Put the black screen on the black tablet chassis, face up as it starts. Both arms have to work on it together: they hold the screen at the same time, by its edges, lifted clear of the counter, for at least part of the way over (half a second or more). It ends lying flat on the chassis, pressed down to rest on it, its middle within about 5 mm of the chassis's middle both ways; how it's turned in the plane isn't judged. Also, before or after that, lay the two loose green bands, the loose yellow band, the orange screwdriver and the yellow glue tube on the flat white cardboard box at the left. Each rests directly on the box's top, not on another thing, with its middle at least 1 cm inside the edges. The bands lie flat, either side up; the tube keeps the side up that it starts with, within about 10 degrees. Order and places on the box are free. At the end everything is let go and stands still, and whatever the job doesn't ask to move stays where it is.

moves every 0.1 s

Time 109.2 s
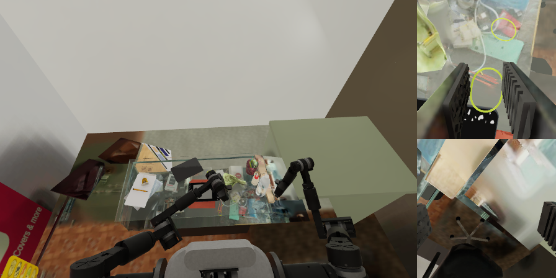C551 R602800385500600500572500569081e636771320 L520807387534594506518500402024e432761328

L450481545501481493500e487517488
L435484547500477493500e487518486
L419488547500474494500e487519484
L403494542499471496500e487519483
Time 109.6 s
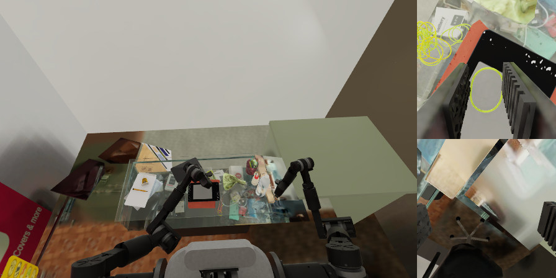C551 R602800385500600500572500569081e636771320 L493799405538590520548499412024e427768322

L390500533498469497500e487519481
L379507521498468499500e487519480
L373513507497467500500e488518479
L372517492496467501500e490516479
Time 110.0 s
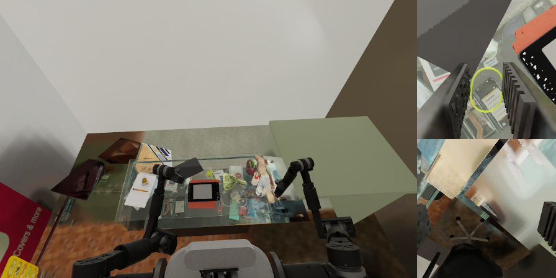C551 R602800385500600500572500569081e636771320 L436802413524591533586496448024e422776313

L376518477495468502500e491514479
L385518464494470503500e492513480
L398517457494472503500e493511482
L415514455495476503500e495509484
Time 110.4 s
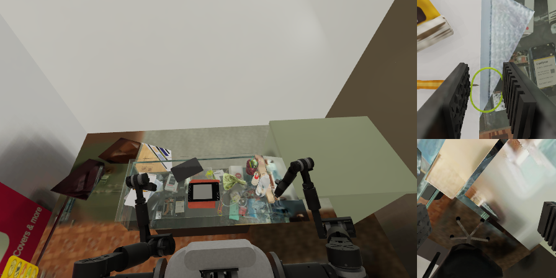C551 R602800385500600500572500569081e636771320 L391809396506595532599497489024e419781305

L433511458495480502500e496507487
L453508466496485501500e497505491
L473504480498492501500e498503494
L490502492499497501500e500501497
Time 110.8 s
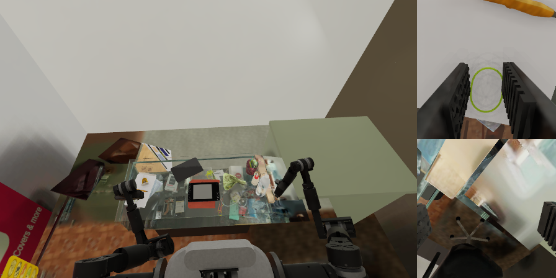C551 R602800385500600500572500569081e636771320 L375812384499596528600499506024e418783302

L498501498
hold
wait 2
L499503500
L500507500
